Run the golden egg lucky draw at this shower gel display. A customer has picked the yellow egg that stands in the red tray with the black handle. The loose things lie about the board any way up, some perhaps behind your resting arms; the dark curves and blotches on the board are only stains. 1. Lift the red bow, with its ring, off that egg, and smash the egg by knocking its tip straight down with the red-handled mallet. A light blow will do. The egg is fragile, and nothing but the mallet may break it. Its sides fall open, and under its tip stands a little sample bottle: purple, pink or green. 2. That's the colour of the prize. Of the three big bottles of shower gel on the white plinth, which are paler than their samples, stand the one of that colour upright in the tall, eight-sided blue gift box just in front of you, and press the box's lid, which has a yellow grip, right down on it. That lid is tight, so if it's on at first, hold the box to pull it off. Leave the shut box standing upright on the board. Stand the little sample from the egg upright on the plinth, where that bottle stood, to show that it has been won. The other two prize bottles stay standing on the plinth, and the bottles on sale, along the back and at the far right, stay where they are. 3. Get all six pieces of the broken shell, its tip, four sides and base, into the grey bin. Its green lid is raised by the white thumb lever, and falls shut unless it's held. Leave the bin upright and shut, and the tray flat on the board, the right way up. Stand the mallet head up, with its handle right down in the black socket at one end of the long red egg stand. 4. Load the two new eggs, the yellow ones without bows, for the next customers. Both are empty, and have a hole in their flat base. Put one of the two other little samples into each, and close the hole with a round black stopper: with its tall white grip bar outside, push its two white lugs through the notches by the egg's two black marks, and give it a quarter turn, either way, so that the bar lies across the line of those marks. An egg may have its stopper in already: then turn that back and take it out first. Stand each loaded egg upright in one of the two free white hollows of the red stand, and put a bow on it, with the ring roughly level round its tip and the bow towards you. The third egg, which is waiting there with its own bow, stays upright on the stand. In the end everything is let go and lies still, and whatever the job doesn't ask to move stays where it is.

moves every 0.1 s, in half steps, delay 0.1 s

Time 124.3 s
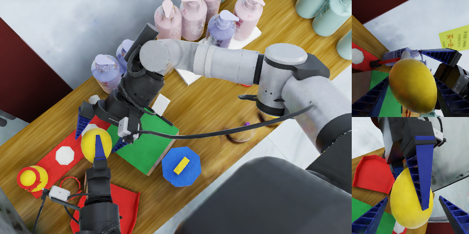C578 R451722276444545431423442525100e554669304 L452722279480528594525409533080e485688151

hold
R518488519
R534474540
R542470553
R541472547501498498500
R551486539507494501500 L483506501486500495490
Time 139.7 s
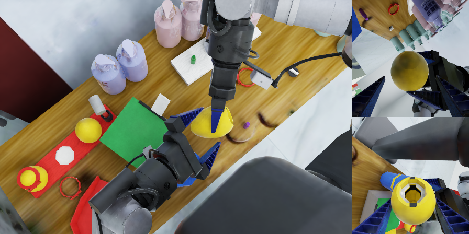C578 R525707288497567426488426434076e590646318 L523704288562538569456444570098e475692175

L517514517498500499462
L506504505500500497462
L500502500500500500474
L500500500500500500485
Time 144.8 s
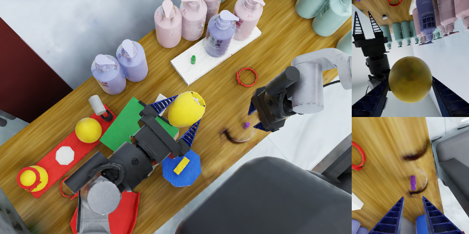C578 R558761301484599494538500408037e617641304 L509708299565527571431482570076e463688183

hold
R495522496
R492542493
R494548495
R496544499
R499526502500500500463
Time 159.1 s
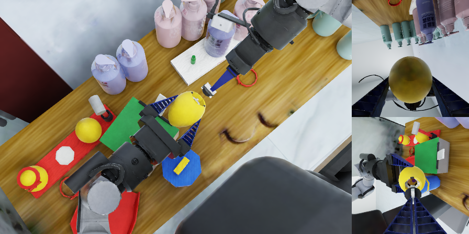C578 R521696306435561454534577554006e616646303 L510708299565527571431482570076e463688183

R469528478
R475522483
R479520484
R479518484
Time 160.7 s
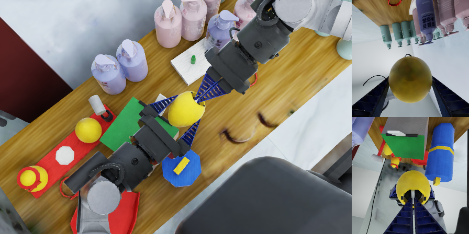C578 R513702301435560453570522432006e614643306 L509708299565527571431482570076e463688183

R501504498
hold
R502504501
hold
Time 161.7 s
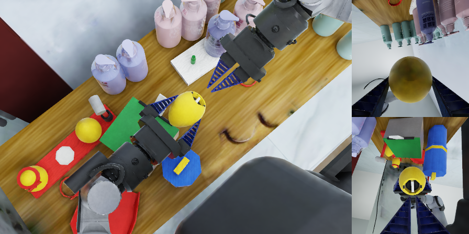C578 R521696306436560453569519431012e617636306 L510708299565527571431482570076e463688183

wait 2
R509510508509492502505 L500502500530512532490
R519520514517482502505 L500502500561526567490
R521528518520478502510 L499498502569530576490
R520528517520478502507 L497498503570530578490
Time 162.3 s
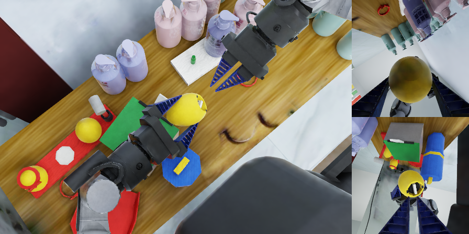C578 R523699308439564452575525439017e616637306 L510708299565527571452443566076e462688183

R520528517520478502510 L497500500570528578490
R520526517520478502507 L497502500569528576490
R520528517520478502510 L477518496536510559490
R521528516520478502507 L457536491507490538490
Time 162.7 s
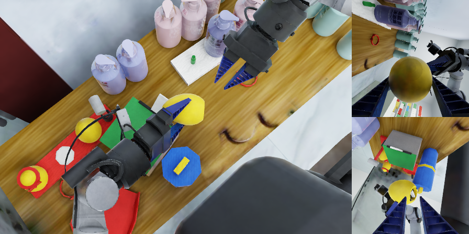C578 R528704311447570453583534456029e613639308 L509709299563529572506406532076e461687184

R521528516520478502510 L448544486498484533490e499500462
R521530516520476502507 L451544486498482533490e508504464
R521532516520476502509 L448538486498482533490
R520532517518478500506 L448534484498484533490
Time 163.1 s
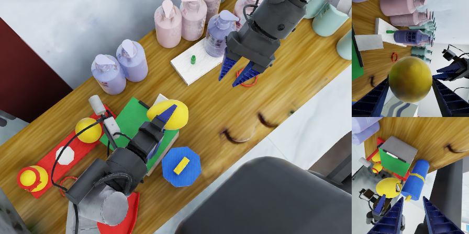C578 R532710315453576455589541477040e611640309 L498718297545543578526410535076e460687178

R520532517518478500508 L448530484498488530490
R521534516520478502506 L444528482498488530490
R521536516520478502509 L436524481496488531490
R521536516520478502506 L439520478495490530490
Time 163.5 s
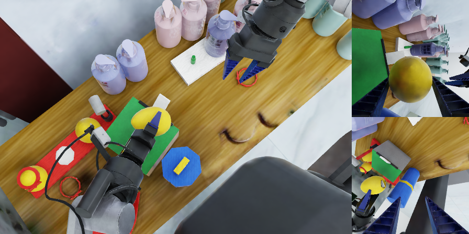C578 R537717318460582460590543498050e610641310 L486725294526553581542419540076e462687172

R521536516519478503508 L436512479495494530490
R521538516520478502505 L435510477496496529490
R522540514520478502508 L432508478496494529490e507500483
R521538513520476502506 L433510476495494530490e512502484
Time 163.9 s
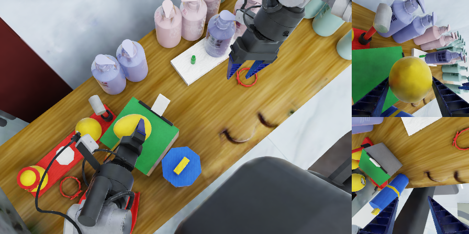C578 R541724322465587466588543520059e610642309 L473728289510560580557431544076e462687169

R521538513518478500508 L436508479496494529490
R518538513519478503505 L435510477493496529490
R521540513519476503506 L433516476492494527490
R522542511520476502500 L433516479493494529490
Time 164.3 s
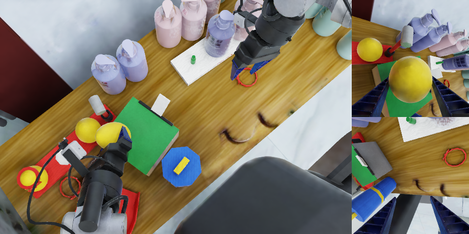C578 R546732326468591474582540540068e611643308 L460731285495564577568446550076e463687166

R521542513520478502506 L436520479495494527490
R519542512520478502500 L435524477493492526490
R521542513520478502505 L435526480492492525490
R519544512518476500500 L436528481492492525490
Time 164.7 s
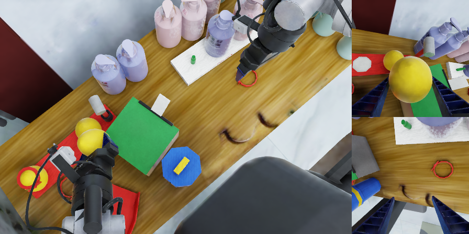C578 R550740330471594483574533559074e612645307 L447735281479564573574462555076e464687165

R522546511518476500500 L438530483492492525490e524512505
R521546513519478503500 L438532483492490525490e527512508
R523548513520478502500 L438534483493490523490
R523548513520478502500 L439534481492490522490
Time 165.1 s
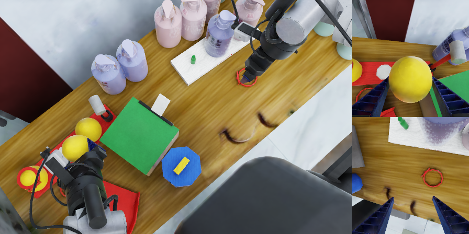C578 R554749333472596492561524575076e614647304 L434741278463563568576479561076e468689166

R522548511517478502500 L439534481492490522490
R522546511517480502500 L444532485492492522490
R515530508511488499500 L464520490495494514490
R513528506510488501500 L474520499498496509490
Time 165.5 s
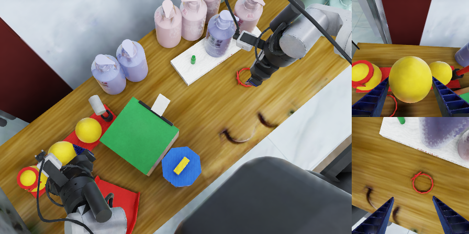C578 R558757336471596501549514586076e615650302 L423747274450560562574494567076e470690169

R512532511513486501500 L473524503499498507490
R516534506511488499500 L472524502498498506490
R507518501507492501500 L483512501
R509514502504494501500 L489510506
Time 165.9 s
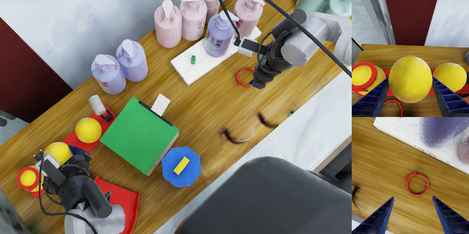C578 R560762338471595506541507591076e615653300 L419752275446559560573498568076e471691172

R507516504507492501500 L491510508
R507518504506494500500 L489510506
R506516500504494501500 L490508505
R504512501504494501500 L492508506
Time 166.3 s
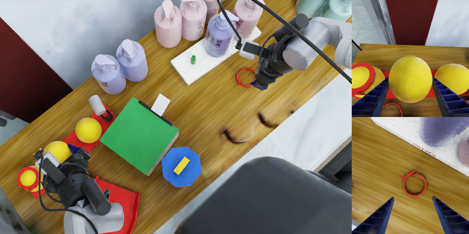C578 R562765339470595508537504593076e616654299 L418754276446559560573498568076e471691173

R506512500503496500500 L492506506
R506512502503496500500 L492506506e485496508
R506512502506496500500 L492506506e485496508
R503508500 L495504503
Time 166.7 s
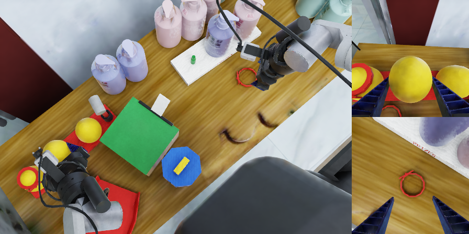C578 R563767340469595510534501594076e616655298 L416756277446559560573497568076e470691175

R500504494
R497502497
hold
hold
hold
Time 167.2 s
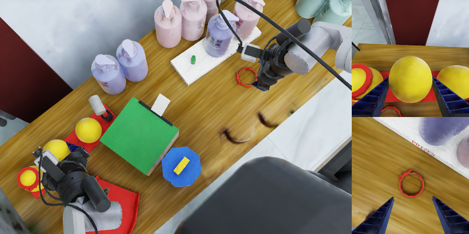C578 R563768340470595511533500594076e615656298 L416757277446559560573498568076e469691176

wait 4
R492524501500506503500 L500518500499500502504
R483548501500514506500 L500538500
R483558501500510503500 L503550500
R485552508 L498548499
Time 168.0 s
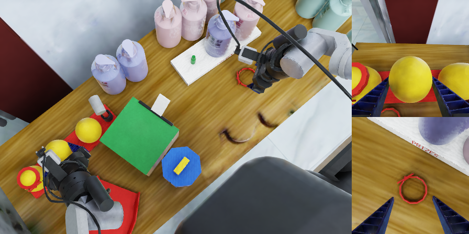C578 R561774340468594513538501593076e613660296 L416761277446558560574499567076e470691178

R491528508500502500494 L498536499
R499508502500502500494 L500526497
R502500501500500500488 L498512499
R500500500500500500488 L500504500e490498502
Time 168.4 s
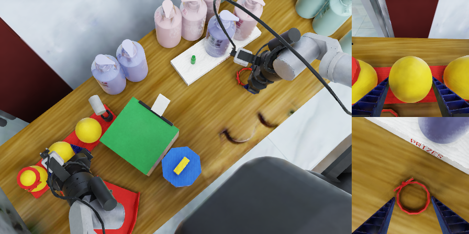C578 R559779341468594513539500592069e609665296 L416768277446559560574499568076e472692181

R500500500498502499488 L499500502500498500514e489496501
R500500500500500500488 L500500500499500502511
R501500498500500500488 L501502498500500500507
R501500498500500500494 L500504494
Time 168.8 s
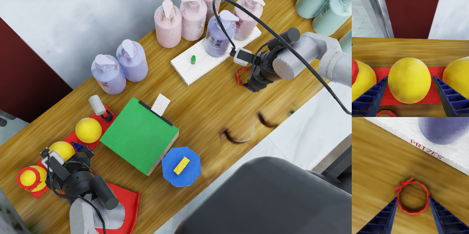C578 R559779341468594513539500592061e609665296 L416767278445558560573499568086e471691182

R501500498500500500494 L501504496
R501500498500500500494 L501506493
R501500498500500500504 L515484476
L531464461
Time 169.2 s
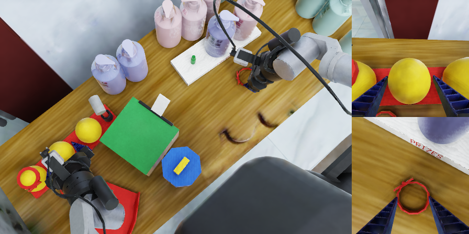C578 R559779341468594513539500592061e609665296 L416767277445558560573499568086e471691180

L532466467
L534466471
L536458462
L533466465
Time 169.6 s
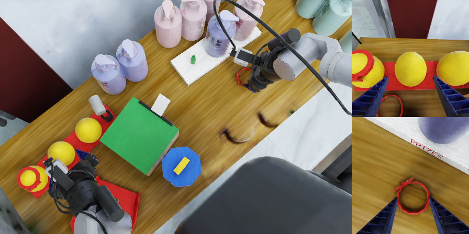C578 R559779341468594513539500592061e609665296 L421760272445558560573499568086e472691171

R503478497 L517486483
R502460494 L505500494
R498456499 L503504497
R497474497 L503504497
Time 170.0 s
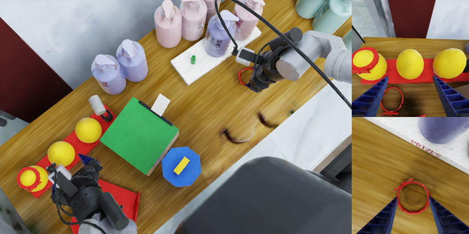C578 R560775340468594513539500592061e612662296 L424755268445558560573499568086e474690165

R498478499 L503504497
R500478500 L503504497
R499476502 L503504497
R499480502 L503502497
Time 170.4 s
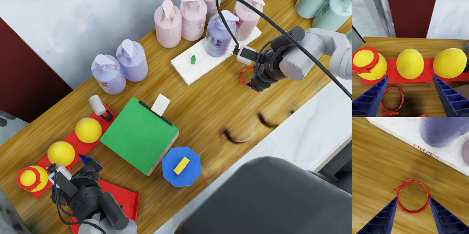C578 R560770339468594513539500592061e615659296 L424755268445558560573499568086e474690165

R499484502
R499486502
R499486502
R500486503
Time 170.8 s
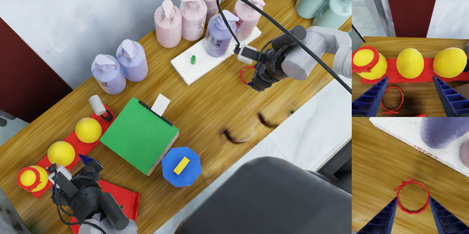C578 R560768338468594513539501592061e616656296 L425755268445558560573499568086e474690165

R500486503
R499492502
R497496503
R499498504
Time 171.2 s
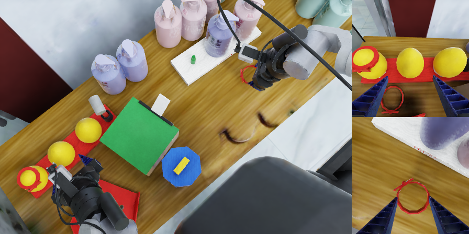C578 R560766338468594513539500592061e617655297 L425756267445558560573499568086e474690165

R497498503
hold
R497498503
R499498504
R499498504
R497498503
R497498503
R497498503
R499498504
R499498504
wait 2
L495504493497498497500e499500502
L484512478490494496500e499500502
L473518461481490491500e497500503
L477524448476488485500e496500505
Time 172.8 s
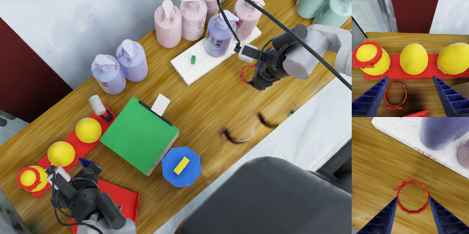C578 R560766339468594513539500592061e617655297 L424757265445562557572500569086e474690165

L485524441473490479500e493500505
L500526442471496475500e493500505
L515518452477502472500e495500506
L527512463481506473500e496500505
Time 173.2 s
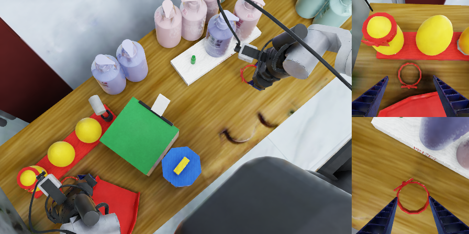C578 R560766339468594513539500592061e617655297 L424765251456582538570504572086e473690166

L525506474486508477500e496500505
L516500488493506486500e497500503
L501496498e499500502
hold
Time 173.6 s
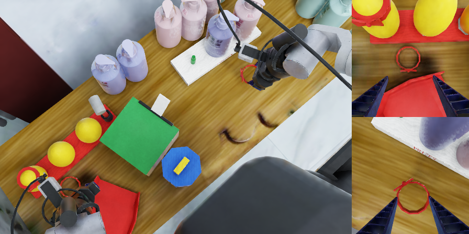C578 R560766339468594513539500592061e617655297 L428766247470590532574500568086e472690167

hold
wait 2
R479482487500492500500 L486512507494498495494
R460464473500482500500 L476526516491496489494
R456464472500482500500 L472522520492496493500
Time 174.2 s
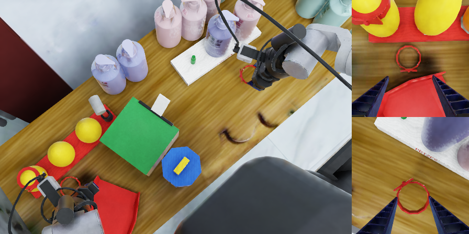C578 R558763337468594512536500593061e617654297 L427768247472591530573500568083e471690169

R457466473500484500500 L478526516494498495500
R453460469500480500500 L481532515494498495500
R457466473500482500500 L482526514495498496500
R458466472500482500500 L489528512e479492524
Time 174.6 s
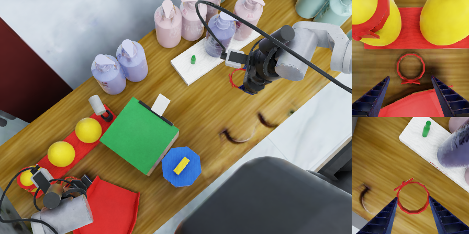C578 R550757332467594509525500597061e617652299 L423773250475594525572500570081e466690177

R455464466500480500500 L489534512e482492521
R460468473500484500500 L490528505
R458472472498482499500 L496514502500500500494
R452468466498478499500 L502504504500500500494
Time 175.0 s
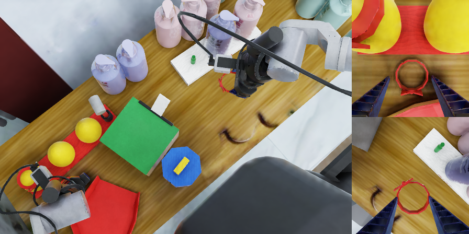C578 R541749327466594504512500599061e615650302 L421779252476594524571500570080e463688182

R460474470499484502500 L502500504500500500488
R458478469499484502500 L500498503500500500488
R452476461500480500500 L502500501500500500488
R457480470499484502500 L500500503500502500488
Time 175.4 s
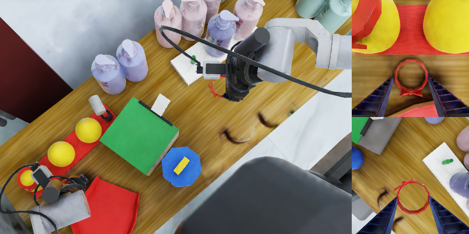C578 R532744322466594500500500600061e611651305 L421779252476594524571500570065e463688182

R460484470499482502500 L500500503500502500488e489494498
R452482463498478499500 L500500503500500500488e487494497
R463486470500486500500 L497500500499500502494
R460486470500484500500 L500500500500500500494
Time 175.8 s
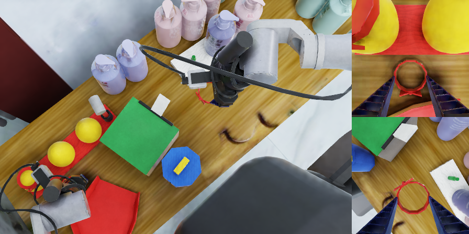C578 R523739316466594496487500599061e605653307 L421779252477594524571500570061e462688182

R452486463498478499500 L498500499500500500494
R436482457499474502500 L498500499500500500504
R441484459500476500500
R441486459500476500500 L503472497
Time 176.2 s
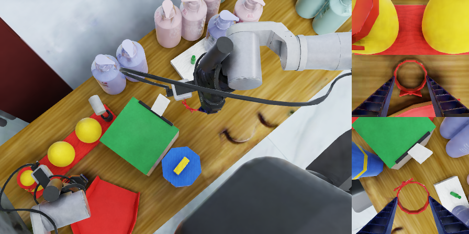C578 R515737311467594491475500597061e598656310 L421779252477594524571500570061e461687182

R439486460500474500500 L507444495
R442492460500474500500 L509428502500496503500
R441494459500476500500 L510426504499494504500
R466500475498486499500 L506454505
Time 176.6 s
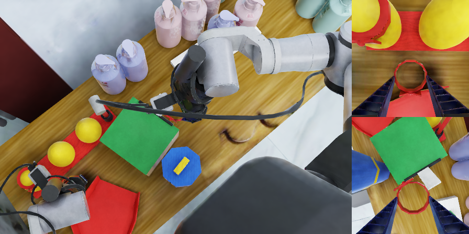C578 R501734302469594485456500590061e585660312 L423769251476594522570501571061e461687179

R467502477498486499500 L503454505496494505500
R458506469500480497500 L509440502492488506500
R463502470500484500500 L510448516498492506500
R464506474500484500500 L506454521500494503500
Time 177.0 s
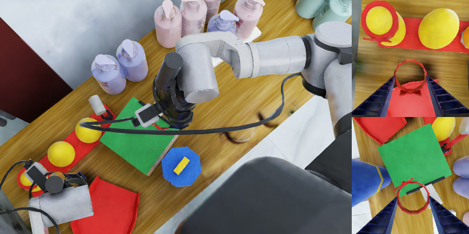C578 R493733297471594481446500584061e574663312 L425758252472594517566506575061e461687180

R452512466500478500500 L500444521497492503500
R441514459500476500500 L484434542503494503500
R444516461500476497500 L475442550507496501500
R467512477500486497500 L482466530
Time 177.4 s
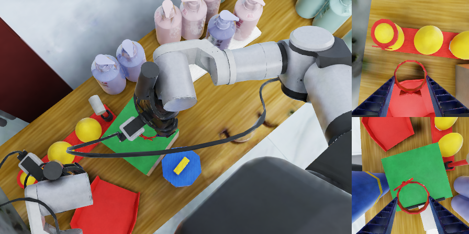C578 R483735290474594477433500575061e564664310 L424748257470594516562507578061e459686185

R467512477500486500500 L484478534504500498500e475482523
R458516469500480500500 L479478542503502497500e471476530
R464510471500486500500 L477478536
R481520486500492497500 L486496531503508500500
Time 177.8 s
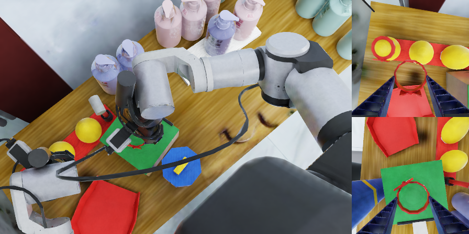C578 R475737285477594474425500566061e554665307 L420743264471594518562504578061e455683191

R488530489500494497500 L490508536504512498500
R488528487500494500500 L488506535504508498500
R494516492 L492508527503506497500
R498506496 L494510522501508498500
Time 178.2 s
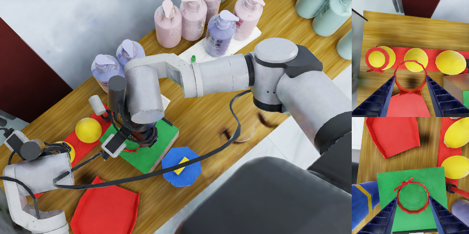C578 R472742283478594473423500563061e549666305 L418744270473594522567502574061e453681195

L494510519501506498500
L497508516501506498500
L498506514
L499506513500504500500
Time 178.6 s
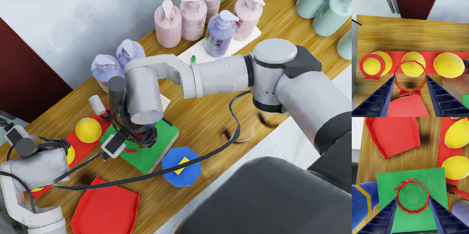C578 R472742283478594473422500563061e549666305 L417745273475594524570500571061e452680197

L499506513
L499506513501504498500
L499504510501506498500e490490505
L500502506e490492502
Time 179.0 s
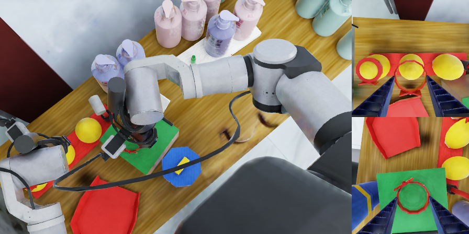C578 R472742283479594473422500563061e549666305 L417747276477594525572499569061e452679199

L496500502
hold
hold
hold
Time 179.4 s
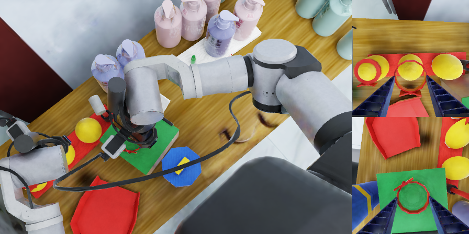C578 R472742283479594473422500563061e549666304 L417747276477594525573499568061e451678199

R500522500 L499512502
R502544501 L497528500
R506542500 L501538498
R503528500 L503540497
R500512500 L503532497
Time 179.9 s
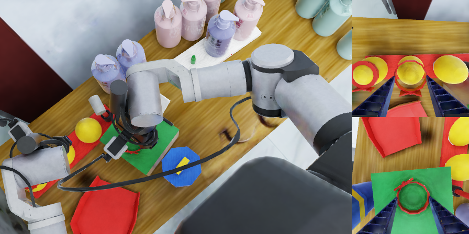C578 R472749283479594473422500563061e549668303 L416752276477594526573499568061e452679199

R503506500 L501526498
R500502500500502500516 L503514500499500502514
R500502500500502500516 L501504498499500502514
R501500498500500500511 L502500501500500500510
